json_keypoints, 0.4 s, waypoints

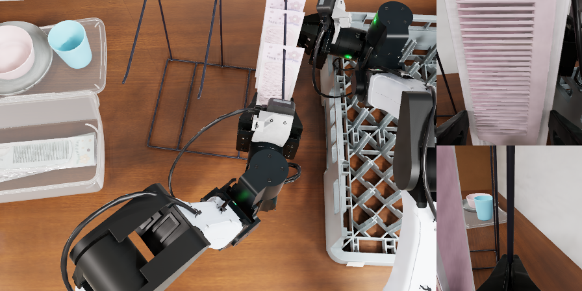R 543 -125 172, 35 94 0, 93 -35 3, 4. L 397 -93 154, 97 -23 -8, -23 -97 1, 60. Camera 32 25 892, 36 -2 -93, -5 -100 0
{"right": {"points": [500.9, -237.3, 172.7, 532.1, -120.8, 172.0, 554.7, -129.4, 172.7]}, "left": {"points": [280.5, -66.0, 164.4, 387.8, -132.4, 154.6, 406.0, -54.2, 153.8]}}

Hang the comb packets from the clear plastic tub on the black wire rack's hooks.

{"right": {"points": [500.9, -237.3, 172.7, 534.0, -121.6, 172.0, 552.7, -128.7, 172.7]}, "left": {"points": [316.3, -72.4, 158.4, 428.6, -118.6, 152.0, 437.5, -80.5, 152.2]}}
